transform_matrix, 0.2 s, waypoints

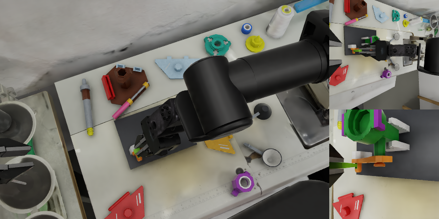R 315 34 97, 4 48 -88, -100 3 -3, 10. L 318 223 334, -6 -71 -70, -100 8 0, 21. Camera 148 47 799, 32 -14 -94, -39 -92 0
right matrix: -0.017 -0.999 0.041 0.315 -0.876 0.035 0.480 0.034 -0.481 -0.027 -0.876 0.097; gripper: 0.010
left matrix: -0.058 -0.996 -0.062 0.318 -0.701 0.085 -0.709 0.223 0.711 0.003 -0.703 0.334; gripper: 0.021

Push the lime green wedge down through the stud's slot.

right matrix: -0.021 -0.999 0.036 0.314 -0.877 0.035 0.479 0.033 -0.480 -0.021 -0.877 0.093; gripper: 0.000
left matrix: -0.058 -0.996 -0.063 0.318 -0.700 0.085 -0.709 0.223 0.712 0.003 -0.703 0.335; gripper: 0.022
